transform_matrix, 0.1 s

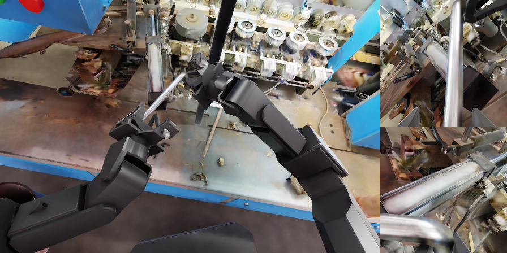R 574 -7 341, 72 56 -41, 68 -68 27, 15. L 479 103 346, 92 -31 -23, -38 -62 -69, 41. Camera 230 88 766, 42 -16 -89, -18 -98 9
right matrix: 0.126 0.677 0.725 0.574 0.475 -0.683 0.555 -0.007 0.871 0.275 -0.408 0.341; gripper: 0.015
left matrix: -0.075 -0.381 0.921 0.479 -0.723 -0.615 -0.314 0.103 0.687 -0.690 -0.230 0.346; gripper: 0.041

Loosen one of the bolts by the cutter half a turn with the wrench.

right matrix: 0.126 0.676 0.726 0.574 0.474 -0.684 0.555 -0.007 0.871 0.274 -0.407 0.341; gripper: 0.000
left matrix: -0.059 -0.394 0.917 0.478 -0.736 -0.603 -0.307 0.101 0.674 -0.693 -0.254 0.347; gripper: 0.031
